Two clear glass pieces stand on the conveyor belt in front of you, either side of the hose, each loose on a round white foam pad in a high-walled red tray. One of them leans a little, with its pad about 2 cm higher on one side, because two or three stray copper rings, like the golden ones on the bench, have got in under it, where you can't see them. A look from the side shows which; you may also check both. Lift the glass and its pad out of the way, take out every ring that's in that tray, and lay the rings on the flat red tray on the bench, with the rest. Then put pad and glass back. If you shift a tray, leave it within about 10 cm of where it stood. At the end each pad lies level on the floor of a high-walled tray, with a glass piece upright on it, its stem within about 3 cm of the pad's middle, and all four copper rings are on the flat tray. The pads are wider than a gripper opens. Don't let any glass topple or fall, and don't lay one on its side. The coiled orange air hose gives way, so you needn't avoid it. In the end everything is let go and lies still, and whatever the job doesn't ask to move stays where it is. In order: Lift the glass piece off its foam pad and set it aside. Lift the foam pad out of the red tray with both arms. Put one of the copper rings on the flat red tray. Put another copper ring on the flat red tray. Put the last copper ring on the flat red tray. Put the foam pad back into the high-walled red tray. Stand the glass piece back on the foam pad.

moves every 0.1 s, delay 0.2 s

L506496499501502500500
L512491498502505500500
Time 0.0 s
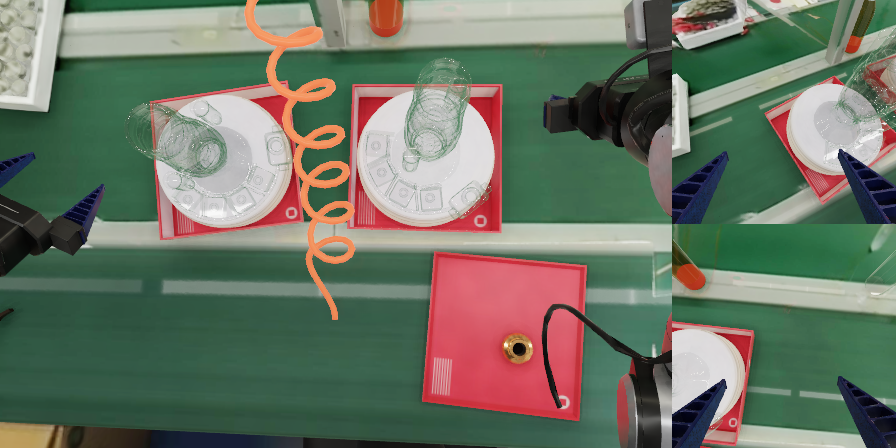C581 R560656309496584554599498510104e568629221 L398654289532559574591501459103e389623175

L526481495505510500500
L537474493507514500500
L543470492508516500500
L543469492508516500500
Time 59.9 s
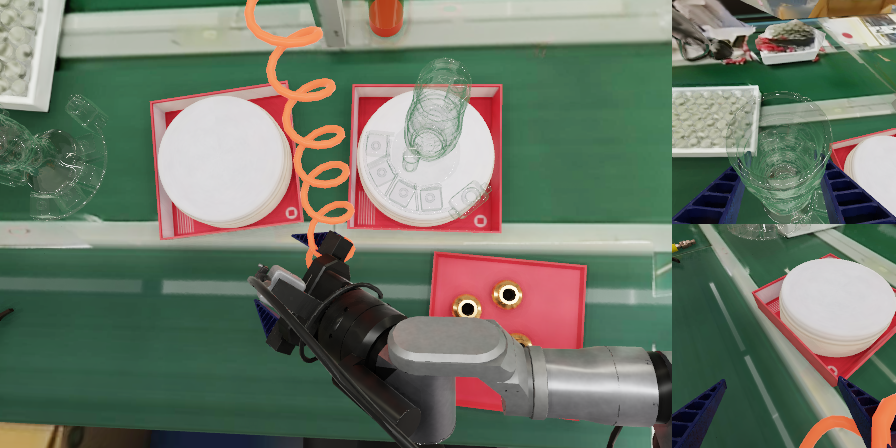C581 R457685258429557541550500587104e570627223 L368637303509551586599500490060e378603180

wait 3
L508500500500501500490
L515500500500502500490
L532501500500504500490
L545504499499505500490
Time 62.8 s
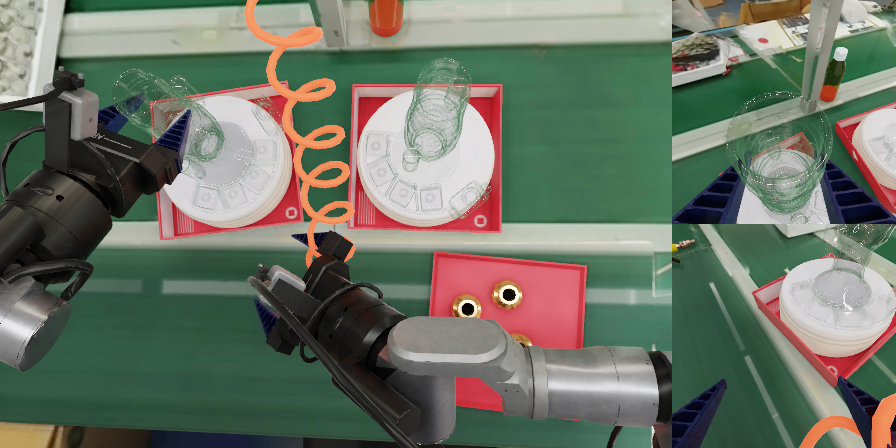C581 R457685258429557541550500587104e570627223 L435643305531550581593500464060e386616190

hold
R500499498 L499501499499500500540
R500499495 L499500499499500500540
R500499490500498500500 L498502498499499501534
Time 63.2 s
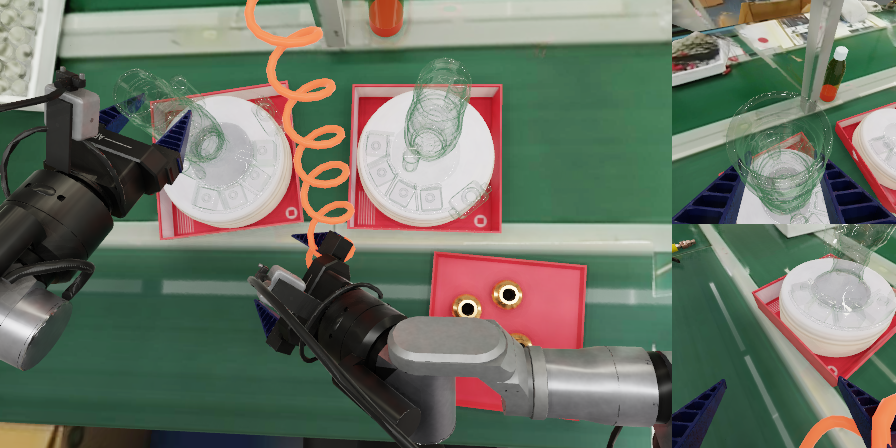C581 R457685258429557541549500587104e570627223 L435642306532549581593500464069e386616190

R499499486499497500500 L499504497499499501514
R498497480500495500500 L498502492
R498496475500494500500 L496500488
R499496475500494499500 L491494479
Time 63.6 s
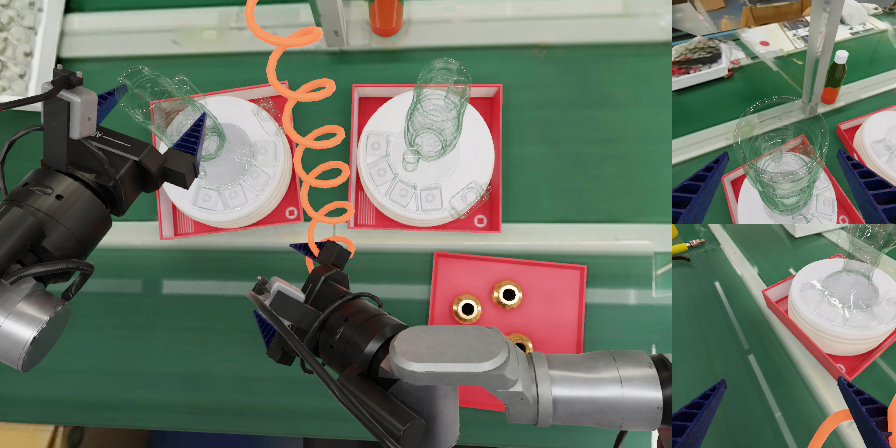C581 R457684252427557537545500589104e571627223 L435641305531548582593501464102e385615189

R498496475500495499500 L488489471
R498497478500495500500 L487486467
R498498481500496500500 L487485465
R499498486500497500500 L488488470
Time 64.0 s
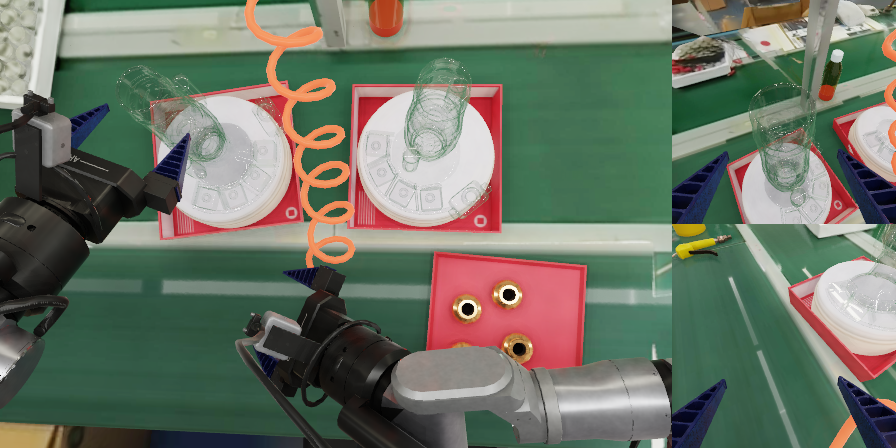C581 R456682242424557531538500593104e572626222 L431635295531548582593501464102e382611181

R499498487500497500500 L490491476
R500499492 L493495483
R500500496 L495499489
L497503494
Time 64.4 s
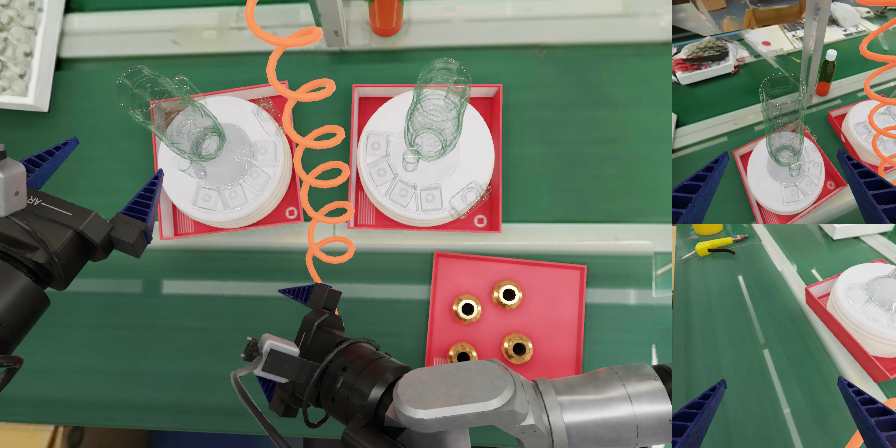C581 R456681237423557528534500594104e573626222 L427629286531548582593501465102e379606171

L499505496
L500505497
L499505497
L499505497
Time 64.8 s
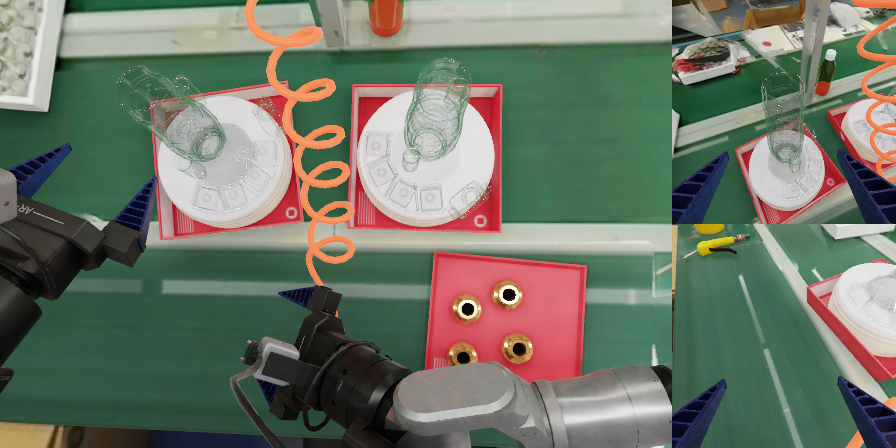C581 R456681237423557528534500594104e573627222 L427629285531548582593501464102e379605169

L499505498
L500503498
L500502499
hold
hold
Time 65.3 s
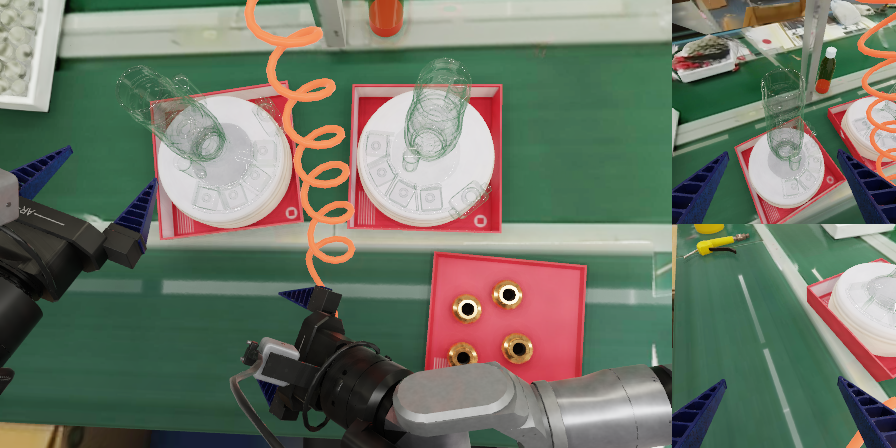C581 R456681237423557528534500594104e573627222 L427630284530549581594501465102e379605169

hold
hold
hold
hold
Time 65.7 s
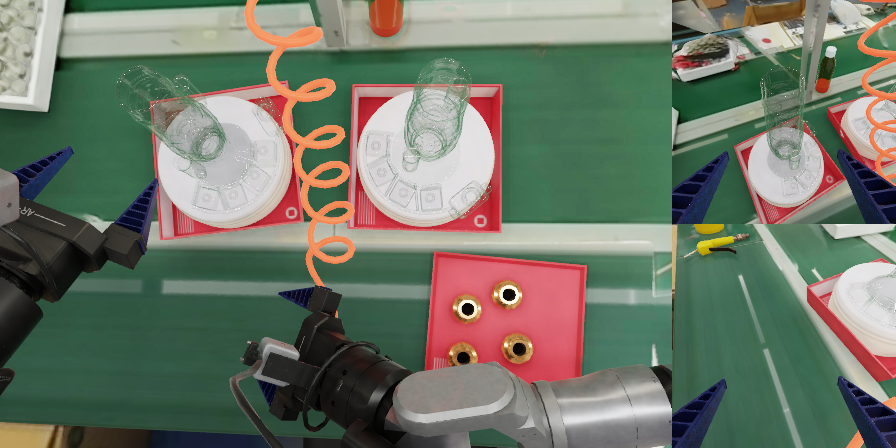C581 R456681237423557528534500594104e573627222 L427630284530550581594500465102e379605169

hold
hold
hold
hold
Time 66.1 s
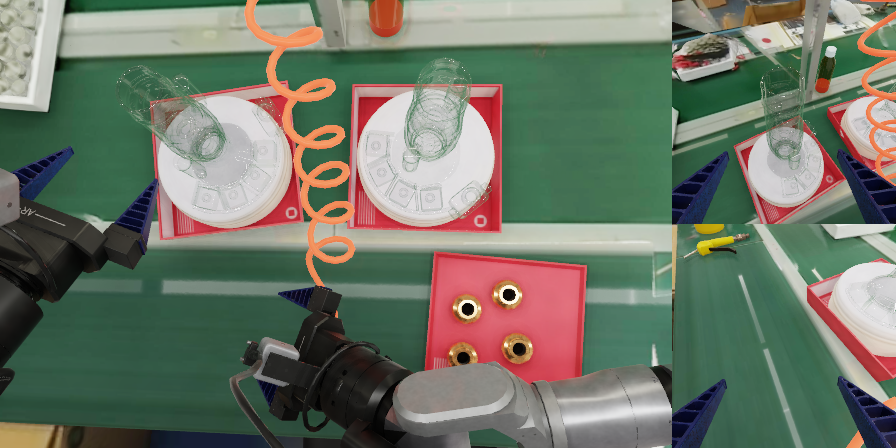C581 R456681237423557528534500594104e573627222 L427630284530550581594500465102e379605169

hold
hold
hold
hold
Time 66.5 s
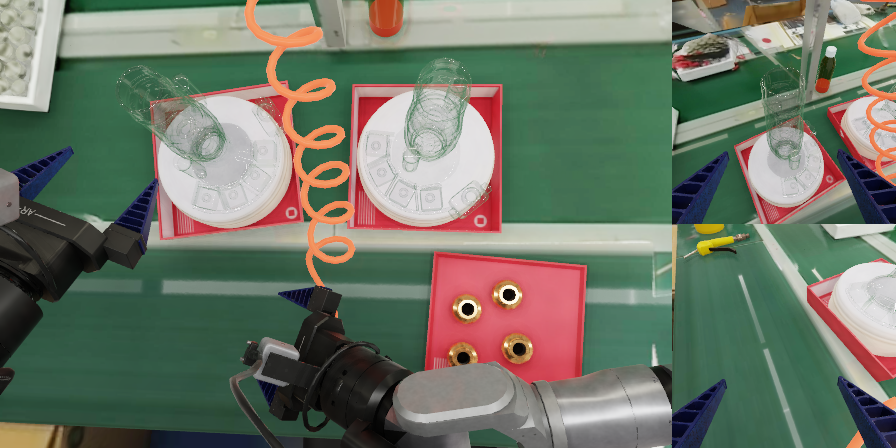C581 R456681237423557528534500594104e573627222 L427630284530550581594500465102e379605169

done
